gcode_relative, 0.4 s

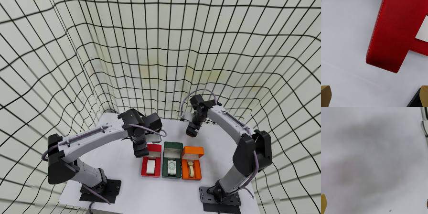R 333 -179 132, 19 8 -98, 91 -38 15, 93. L 170 109 188, 17 3 -98, -94 -30 -17, 82. Camera -110 7 793, 66 3 -75, 6 -100 2

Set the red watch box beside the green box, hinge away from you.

T1 G91 G1 X0.0 Y0.0 Z0.0 A0.0 B0.0 C0.0 S93.8
T2 G91 G1 X-6.6 Y32.1 Z4.6 A-4.8 B0.3 C6.8 S93.7
